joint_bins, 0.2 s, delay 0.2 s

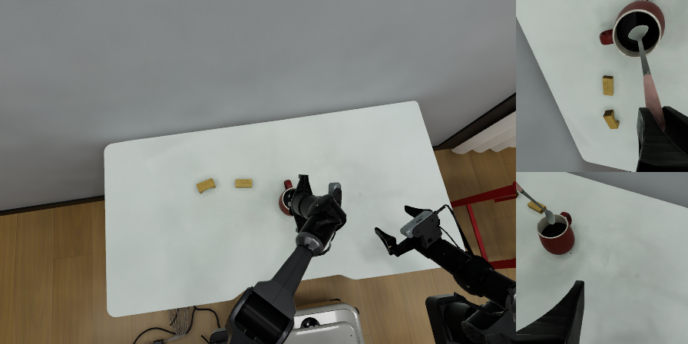R joints 22 75 -17 0 -12 0, 267 -176 253, 67 35 -65, 43 -90 -5, 99. L joints -43 116 -86 27 61 42, 361 75 244, 34 15 -93, -93 18 -31, 12. Camera 194 213 1159, 27 -6 -96, -15 -99 2

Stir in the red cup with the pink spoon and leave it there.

128 128 128 128 128 128 255 128 128 128 128 128 128 0
